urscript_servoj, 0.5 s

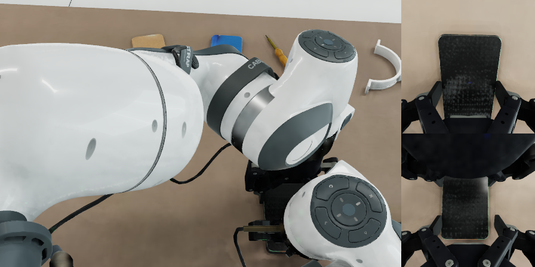R joints -42 -23 92 -157 22 172 29, 368 -127 12, 40 -1 -92, 6 -100 4, 88. L joints -65 34 13 -95 -9 128 -49, 435 -118 5, -1 -1 -100, 7 -100 1, 82. Camera 9 4 717, 62 4 -79, 7 -100 1
servoj([-0.7392, -0.3934, 1.6129, -2.7462, 0.3762, 2.9940, 0.5137]) # right
rq_move(0) # right
servoj([-1.1310, 0.5925, 0.2234, -1.6579, -0.1639, 2.2424, -0.8568]) # left
rq_move(16) # left

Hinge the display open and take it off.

servoj([-0.7597, -0.3459, 1.6375, -2.7518, 0.3820, 3.0162, 0.5124]) # right
rq_move(1) # right
servoj([-1.1399, 0.5778, 0.2319, -1.6717, -0.1467, 2.2375, -0.8671]) # left
rq_move(14) # left
